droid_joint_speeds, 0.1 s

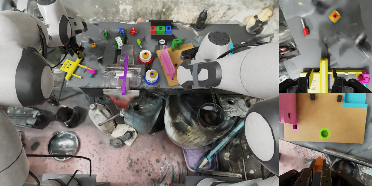R joints 24 12 -17 -141 4 153 -16, 487 -257 75, 3 -3 -100, 32 -95 3, 17. L joints -7 34 10 -105 -9 139 30, 646 330 60, 0 -1 -100, -38 -92 1, 41. Camera 72 -2 922, 39 0 -92, 2 -100 1

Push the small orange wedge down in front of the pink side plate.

[0.08, 0.15, 0.09, 0.23, 0.01, -0.08, 0.17, 1.00, 0.00, 0.00, 0.00, 0.00, 0.00, 0.00, 0.00, 0.54]
